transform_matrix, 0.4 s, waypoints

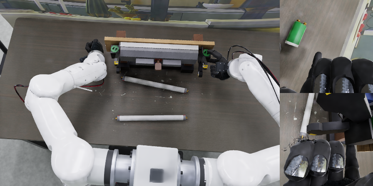R 515 -221 235, 69 71 -14, 5 14 99, 51, tips -14 -122 208, -8 -186 201, 2 -128 109, 15 -127 98, 24 -125 89. L 587 348 62, -1 50 -87, 100 2 0, 60, tips -35 120 198, -24 194 194, -18 123 105, -6 123 92, 0 126 80. Camera -41 48 1253, 34 1 -94, 7 -100 1
right matrix: -0.724 0.048 0.689 0.515 0.687 0.143 0.712 -0.221 -0.064 0.989 -0.136 0.235; gripper: 0.051; thumb: -0.014 -0.122 0.208; index: -0.008 -0.186 0.201; middle: 0.002 -0.128 0.109; ring: 0.015 -0.127 0.098; little: 0.024 -0.125 0.089
left matrix: -0.021 1.000 -0.007 0.587 0.866 0.022 0.500 0.348 0.500 0.005 -0.866 0.062; gripper: 0.060; thumb: -0.035 0.120 0.198; index: -0.024 0.194 0.194; middle: -0.018 0.123 0.105; ring: -0.006 0.123 0.092; little: 0.000 0.126 0.080

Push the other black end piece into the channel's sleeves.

right matrix: -0.725 0.049 0.687 0.514 0.686 0.143 0.713 -0.208 -0.064 0.988 -0.137 0.234; gripper: 0.007
left gripper: 0.062; index: -0.023 0.194 0.194; ring: -0.006 0.123 0.093
